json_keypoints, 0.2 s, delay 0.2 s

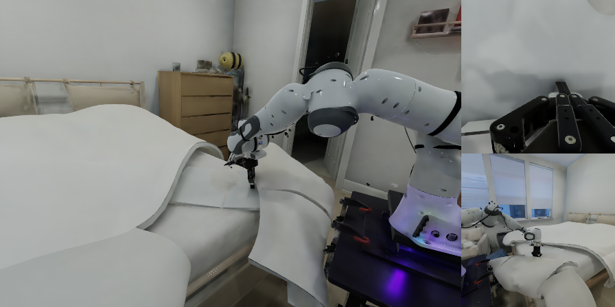R 625 -128 49, -13 -9 -99, 40 -92 3, 0. Camera 200 809 561, 49 -81 -32, -85 -53 6
{"arm": {"points": [641.1, -117.3, 167.7, 621.3, -119.1, 48.9, 629.5, -137.8, 49.6]}}

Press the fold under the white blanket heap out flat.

{"arm": {"points": [608.0, -123.2, 177.9, 583.3, -122.4, 60.1, 591.0, -140.9, 60.0]}}
